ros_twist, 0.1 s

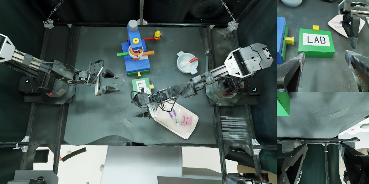R -139 32 103, -22 77 -60, -97 -25 4, 64. L -18 118 140, 1 -93 -37, -96 -11 25, 64. Camera -300 20 983, 27 -1 -96, 1 -100 1

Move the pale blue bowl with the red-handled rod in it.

right_twist: {linear: {x: 0.112, y: 0.012, z: 0.019}, angular: {x: -0.03, y: -0.40, z: 0.08}}
right_gripper: {position: 0.064}
left_twist: {linear: {x: 0.069, y: -0.034, z: 0.107}, angular: {x: -0.37, y: -0.14, z: 0.07}}
left_gripper: {position: 0.060}
